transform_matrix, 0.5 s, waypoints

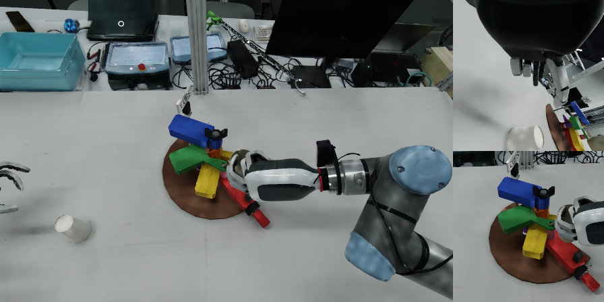R 492 -132 248, 66 23 -71, -33 94 0, 75, tips -28 93 199, -27 181 198, -52 159 185, -19 106 114, -62 116 85. L 457 478 200, 18 -98 -6, -95 -19 23, 105, tips -64 -76 185, -60 -196 189, -84 -159 173, -37 -102 119, -80 -117 77. Camera 186 -29 844, 50 -7 -86, -6 -100 5
right matrix: -0.671 -0.329 0.664 0.492 -0.234 0.944 0.231 -0.132 -0.703 -0.001 -0.711 0.248; gripper: 0.075; thumb: -0.028 0.093 0.199; index: -0.027 0.181 0.198; middle: -0.052 0.159 0.185; ring: -0.019 0.106 0.114; little: -0.062 0.116 0.085
left matrix: 0.238 -0.954 0.180 0.457 -0.019 -0.190 -0.982 0.478 0.971 0.230 -0.063 0.200; gripper: 0.105; thumb: -0.064 -0.076 0.185; index: -0.060 -0.196 0.189; middle: -0.084 -0.159 0.173; ring: -0.037 -0.102 0.119; little: -0.080 -0.117 0.077

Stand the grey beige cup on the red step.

right matrix: -0.670 -0.329 0.665 0.493 -0.234 0.944 0.232 -0.133 -0.705 -0.001 -0.710 0.241; gripper: 0.067; thumb: -0.028 0.092 0.199; ring: -0.018 0.106 0.114
left matrix: 0.237 -0.955 0.181 0.456 -0.018 -0.191 -0.982 0.477 0.971 0.229 -0.062 0.200; thumb: -0.065 -0.077 0.185; index: -0.059 -0.197 0.189
